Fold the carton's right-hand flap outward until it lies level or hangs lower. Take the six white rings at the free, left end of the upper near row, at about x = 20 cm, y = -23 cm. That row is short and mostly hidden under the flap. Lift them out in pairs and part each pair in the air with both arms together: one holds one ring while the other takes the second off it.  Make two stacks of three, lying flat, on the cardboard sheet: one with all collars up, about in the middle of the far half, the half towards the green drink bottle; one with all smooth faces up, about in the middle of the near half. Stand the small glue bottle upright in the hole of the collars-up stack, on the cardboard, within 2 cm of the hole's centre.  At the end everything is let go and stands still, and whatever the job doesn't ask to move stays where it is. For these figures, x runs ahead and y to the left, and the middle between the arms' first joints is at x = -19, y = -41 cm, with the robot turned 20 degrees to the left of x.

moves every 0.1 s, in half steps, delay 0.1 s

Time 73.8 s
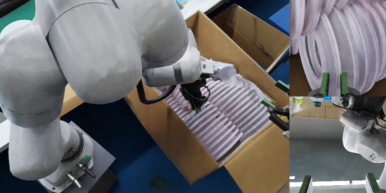C565 R592653324428500570431513429071e585563222 L552713331529587461553451430019e478566305

L497512500531502523500
L494512500538502530500
L490512501540502533500
L483514503540502533500
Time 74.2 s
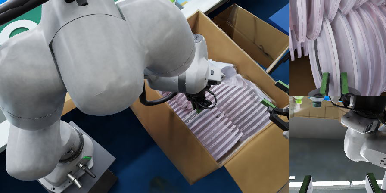C565 R592653324428500570431513429071e585563222 L553715332518596477557471423019e480566300

L480516505540500533500
L479516504536500529500
L480514505531500523500
L483512505521500516500
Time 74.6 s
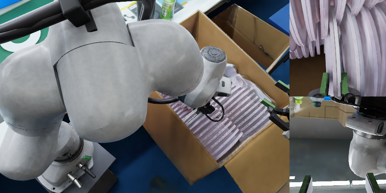C565 R592653324428500570431513429071e585563222 L553716332506600493559491420019e482568293

L484510504511500512500
L484508504506500509500
L486506503503500506500
L489504503503500506481
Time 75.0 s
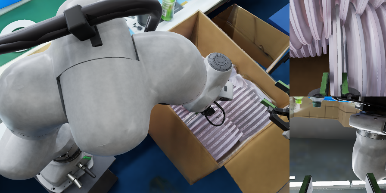C565 R592653324428500570431513429071e585563222 L552717332502600499560498420019e483568289

L489504503503500506481
L490504501503502506482
L490504501501502504490
L490504501500500503490
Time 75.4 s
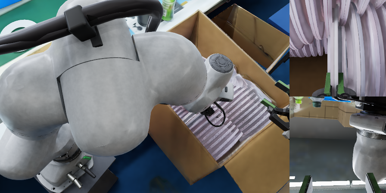C565 R592653324428500570431513429071e585563222 L552717332501600500560500420010e483569289

L492504500499500501490
L492504500
L492504500
L492504500
L492502500
L492502500
L492502500
L494488500
L497474503
L501444504
L506416509
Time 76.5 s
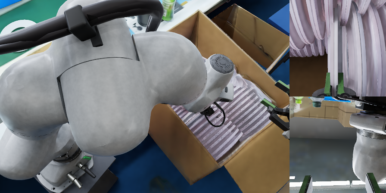C565 R592653324428500570431513429071e585563222 L551717333500600501559501419010e483568289

L508414506
L515394507
L518384510499498493490
L525376503499498493490
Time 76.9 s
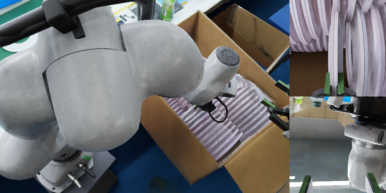C565 R592653324428500570431513429071e585563222 L550708335496600501559503419010e477564290

L528368500497498491490
L530364496496500490490
L527362496496500490490
L526388492496500490490
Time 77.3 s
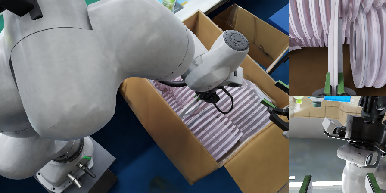C565 R592653324428500570431513429071e584563222 L551696338495600502559504419010e470560293

R496500504 L519390493496498490490
R491500508 L513390496496498490490
R487500513 L507380499496498490490
R488502511 L511396495496498490490
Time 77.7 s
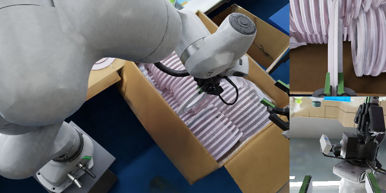C565 R592653325428500570431513429071e584563222 L550683341495600502559505420010e460556296

R481502518 L504394499495496489490
R475504526 L497392506496494490490
R467504535 L490386513496492490490
R473506529 L496402507496492490490
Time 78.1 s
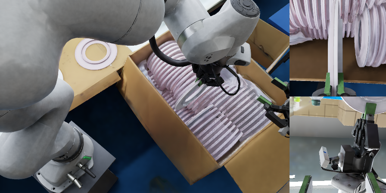C565 R589652327428499570431513429071e584563223 L547674343495600502561505421010e453553299

R470506532 L493398510496492487490
R470506535 L488396514496490487490
R465506539 L483388519497490489490
R471506531 L491402511495492489490
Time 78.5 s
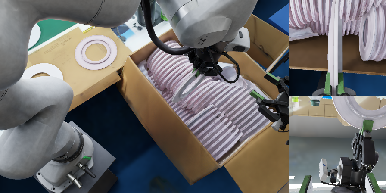C565 R585652331428499569431513429071e582563224 L542664347495600502565505424010e444552303

R470506532 L490398513495492489490
R470506535 L488396514497492489490
R465506539 L484388518499490490490
R473506532 L493402510497492489490
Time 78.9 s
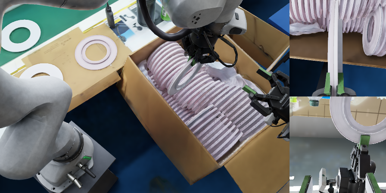C565 R579652336428499570431513429071e581563226 L537653352495600502569505427010e435552305

R464506540 L493404507497492489490
R457506550 L493408507497494489490
R447506560 L499424501499496490490
R438506568 L507438496499498490490
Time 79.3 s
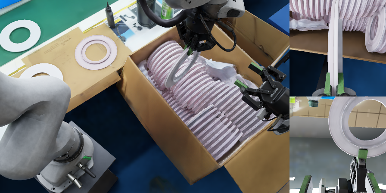C565 R573652342428499570431512429071e579563228 L533644356495600501571504430010e430552306

R441506571 L514454489499500490490
R449506568 L517462486499500490490
R464508557 L519464485499500490490
R474508550 L519464485499500490490
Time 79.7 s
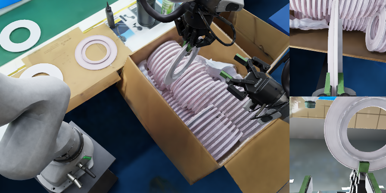C565 R563652350428500569431512429071e576563231 L533642356496600501572503431010e428552307

R481508544 L516466488499502490490
R484508541 L510476490499500493490
R487506538 L503486494
R487506535 L501498496
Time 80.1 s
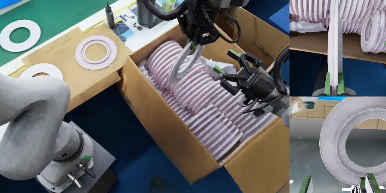C565 R560652353428500569431512429071e576564232 L535638355500600501572501430010e426552307

R491506531 L500504497
R492506530 L501506499
R492504530 L501506499
R491504531 L501506499
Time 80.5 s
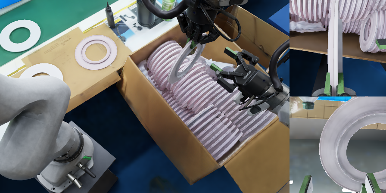C565 R558652355428500569431512429071e576564233 L535637354500600501572500431010e425552307

R491504528 L503506497
R495506524 L503506497
R500506520 L501506499
R502506520 L503504500
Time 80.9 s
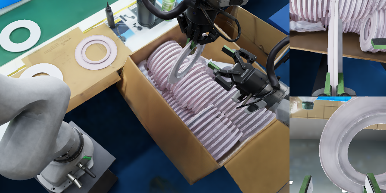C565 R556652357428500569431512428071e575565234 L534638354500600501572500431010e425552307

R504504518 L504504501
R504504518 L504502501
R503504517 L503502503
R503502511 L503502503
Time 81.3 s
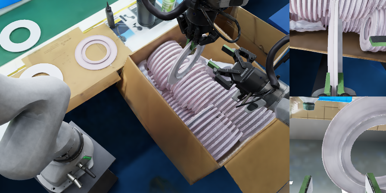C565 R556653358428501570431513429071e576565235 L534638354500600501572500431010e425552307

R503502506 L503502503
L503502503
R503498497 L503500503
R503498497 L503500503
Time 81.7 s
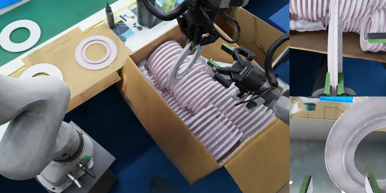C565 R556653359428500570431513429071e576566236 L534638354500600501572501431010e425552307

R501498496 L503498503
R499498496 L504498501
R499498496 L504498501
R499498496
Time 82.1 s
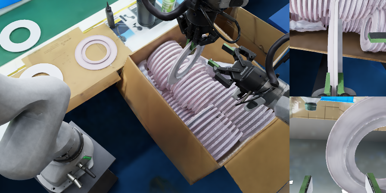C565 R557653359428500570431513429071e577566236 L534638354500600501572501431010e426552307

R499498496
R499498496
R499498496
R493500501
R487502507
R473506524
R463510539
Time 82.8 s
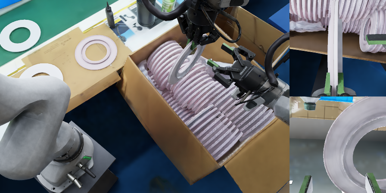C565 R555653360428500570431513429071e576566236 L535638354500600501572500431010e426552307

R455514549
R452516557
R458514554
R465512550
